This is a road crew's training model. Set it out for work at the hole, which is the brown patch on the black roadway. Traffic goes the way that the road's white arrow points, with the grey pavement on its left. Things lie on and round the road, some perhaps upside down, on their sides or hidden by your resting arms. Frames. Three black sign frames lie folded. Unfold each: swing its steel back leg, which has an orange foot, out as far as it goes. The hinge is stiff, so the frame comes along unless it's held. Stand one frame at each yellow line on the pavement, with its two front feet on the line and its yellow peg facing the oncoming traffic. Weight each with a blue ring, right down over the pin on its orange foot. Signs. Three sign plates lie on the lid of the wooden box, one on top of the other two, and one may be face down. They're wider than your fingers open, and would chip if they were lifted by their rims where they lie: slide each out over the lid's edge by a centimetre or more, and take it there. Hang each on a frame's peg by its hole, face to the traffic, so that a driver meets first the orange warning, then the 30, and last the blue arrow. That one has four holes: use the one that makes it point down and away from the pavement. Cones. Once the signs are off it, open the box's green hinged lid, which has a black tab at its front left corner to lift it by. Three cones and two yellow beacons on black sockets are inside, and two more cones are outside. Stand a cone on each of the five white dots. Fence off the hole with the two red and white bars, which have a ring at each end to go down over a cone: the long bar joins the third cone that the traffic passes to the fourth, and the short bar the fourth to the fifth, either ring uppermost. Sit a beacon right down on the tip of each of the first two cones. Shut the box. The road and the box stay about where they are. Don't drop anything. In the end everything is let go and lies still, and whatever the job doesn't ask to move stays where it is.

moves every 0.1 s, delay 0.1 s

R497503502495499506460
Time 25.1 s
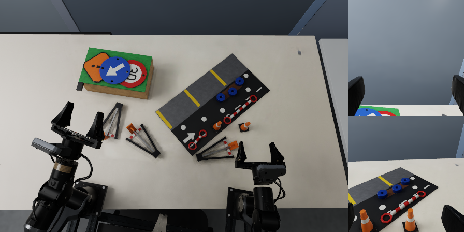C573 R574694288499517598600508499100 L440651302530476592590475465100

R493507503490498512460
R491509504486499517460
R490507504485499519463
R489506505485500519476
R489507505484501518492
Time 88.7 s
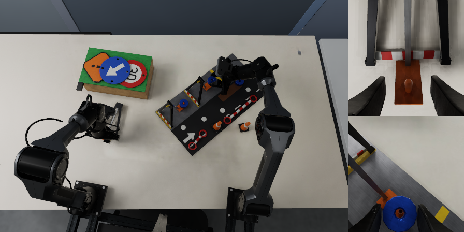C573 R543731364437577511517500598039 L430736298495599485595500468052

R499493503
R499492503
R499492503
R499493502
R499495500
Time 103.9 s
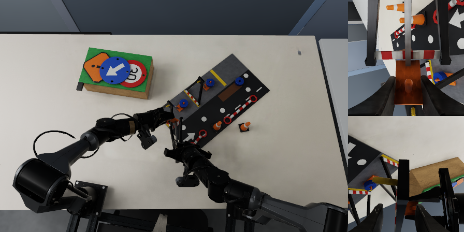C573 R507699288464571560410456498034 L500703312584546528456589486028

R500499500500500501466
R500499500500500501466
R500499500500500500482
R500499500500500500493
R500499500500500500493
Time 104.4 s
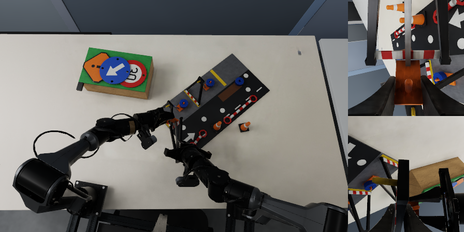C573 R507699288464571560410456499007 L500703312584546528456589486028

R500499500500500500493
R502500500497505499493 L492496499502495501490
R505501499495510499493 L485493497505489501490
R504502499495510499493 L486494497504490501490
R504503498494511499493 L486496496504490502490
R505503499494512499493 L486496495503490502490
R505504498493512499493 L486496494503490502490
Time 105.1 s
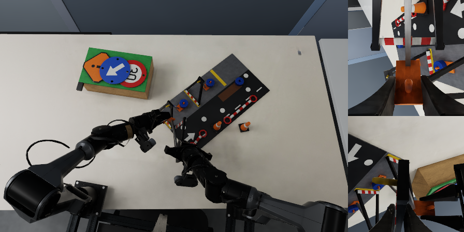C573 R508699288470574561410457509008 L496700311580545540457589486028

R503503498494510499493 L487498495503491501490
R503503498495509499493 L489499495502493501490
R502503498495508499493 L490499495502494501490
R502502497496508499493 L491499495502494501490
R502502497496508499493 L491499495502494501490
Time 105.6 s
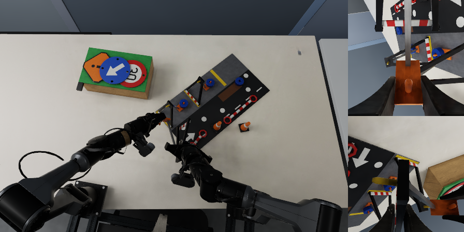C573 R510700288478578559411459521008 L492698310574544551456589486028

R502502497496507500493 L492499495502495501490
R500502498497505500493 L494501496501496501490
R500502498498504500493 L496502498
R501502498498504500493 L497502498
R502502499498504500493 L498502498
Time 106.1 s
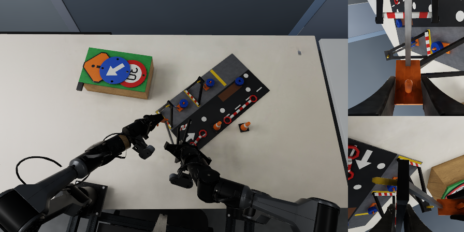C573 R510700287481579558412460525007 L490697309571543556457589486028

R502502499498504500493 L498502498
R502502499498503500493 L498502498
R502502499498503500493 L498501499
R503502500 L499501499
R503501500
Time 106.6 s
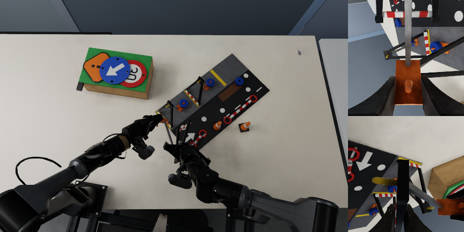C573 R509700287481580558412460526007 L490697309570544556456589485028

R503501501
R503501501
R503501501
R503501501
R503500501
R503500501
R503500501
R503500501
R502500501
R503500501
R502500501
R502501501
R502500501
R502501501 L500500500500501500525
R502501501 L500500500500501500525
L501500499500500499520
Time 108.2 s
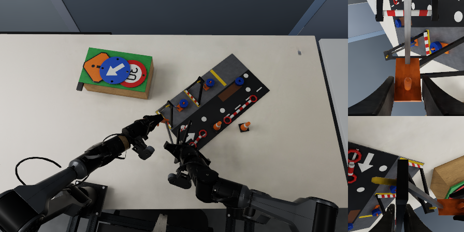C573 R512701287485581557414461532007 L490697308571543556456589486040

R489497497502492500493 L500502500
R483496497503490501493 L499503501
R485496497502491501493 L500503501
R488496498502493501493 L500503500
R493497499502495501493 L490496492
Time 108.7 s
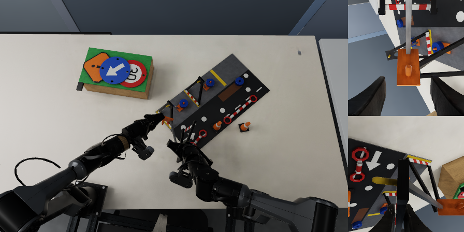C573 R512702287486581557414462533007 L490697308571542556457589487051

R496497500 L478490484498500501500
R498498500 L480491486
R501485505499504503493 L479492492499498502500
R501471511497509505493 L477491498499495502500
R502472510497509505493 L480493501499494501500
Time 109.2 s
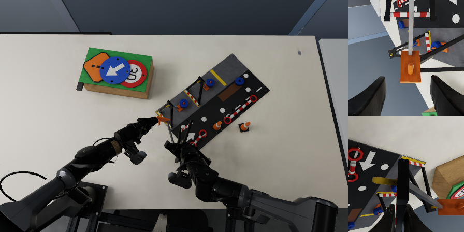C573 R510699288483580557413460530007 L484692304572542555458590486051

R504474511495511507493 L481492515498490500500
R506477513492514508493 L481490529498486499500
R505478512493513508493 L483488532498485498500
R504481512492513508493 L483487537498484497500
R504484513492514508493 L481488541497483497500
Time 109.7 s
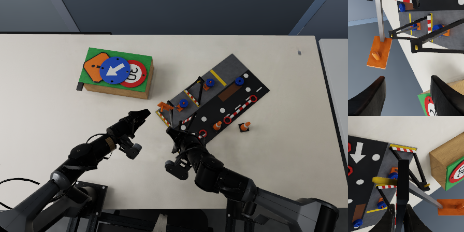C573 R510688293483582555423454545008 L478688310565542563462590479051

R504486513492514508493 L481489541497483497500
R504486514492514509493 L479490542496482496500
R504487516492515510493 L477492542495481496500
R504488514492514510493 L479493538496483497500
R504489516492515511493 L477494538495482496500
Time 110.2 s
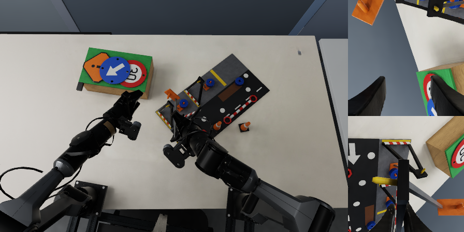C573 R511682299483585550438451561008 L472684325553542574473591468051

R504488518492516512493 L475495539494481496500
R503490515493514510493 L477496533495484496500
R503490517492514511493 L475498533494483496500
R504489520492516513493 L473499535493482495500
R503491517493514511493 L477499529494485495500
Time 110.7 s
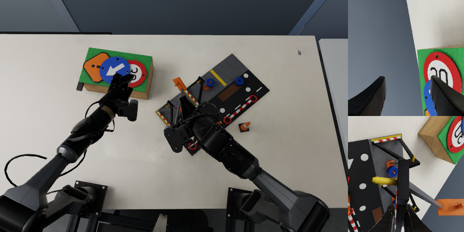C573 R513678307481586547456450575008 L464683339538545581487589457051

R504490519493515512493 L476501529493484494500
R506490523492516514493 L473503532491482493500
R505492517494513512493 L478502525493485495500
R506492520494514513493 L476505524492485494500
R507491525493516514493 L475507527490484493500
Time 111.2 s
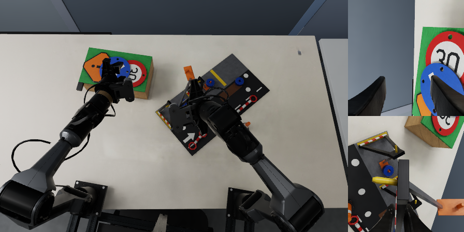C573 R515675316477587544478452585008 L455684350525550583505585448051

R510490532492519517493 L472510530488482491500
R512490533492519518493 L472512529487482489500
R514492534492519519493 L474514527487483488500
R515493535492519519493 L476515525487483488500
R517494536493519519493 L480516523486485487500
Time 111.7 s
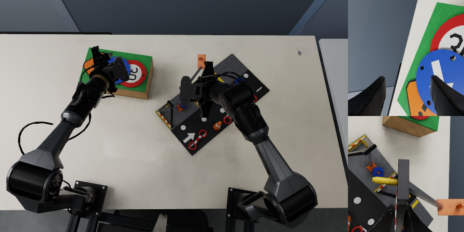C573 R520673328472586542505457590008 L446687361514558580527575440051

R518494537493518519493 L482517521486486486500
R512494525495513514493 L488513514490490490500
R514495525496513514493 L491512512490492490500
R517497527496514515493 L492513514490491488500
R515497523496512514493 L494510512491493489500
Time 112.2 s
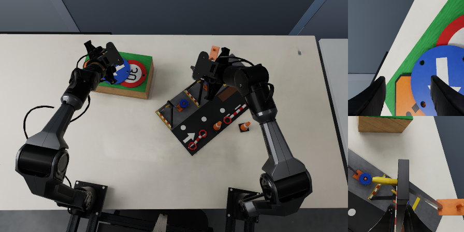C573 R527674341466584542532468589008 L440694368510569572549559436051

R518499526496512514493 L495511511491493489500
R520499529497513515493 L496512512491494488500
R518498527498512514493 L497510511492495488500
R520501527498512515493 L498510511492496487500
R522502529498512516493 L500509512491496486500
